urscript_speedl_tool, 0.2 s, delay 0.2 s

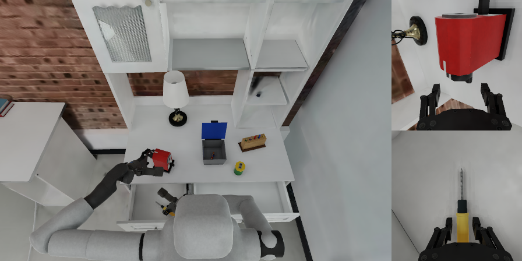R -173 1389 363, -47 87 15, 56 16 81, 33. L -248 1049 548, 21 69 69, -22 72 -65, 65. Camera 1195, 1 82 57, 100 -1 0

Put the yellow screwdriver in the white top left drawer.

speedl(in_tool([-0.001, -0.002, 0.000, 0.00, 0.00, 0.00]), a=5) # right
rq_move(134) # right
speedl(in_tool([0.004, -0.002, 0.000, 0.00, 0.00, 0.00]), a=5) # left
rq_move(22) # left
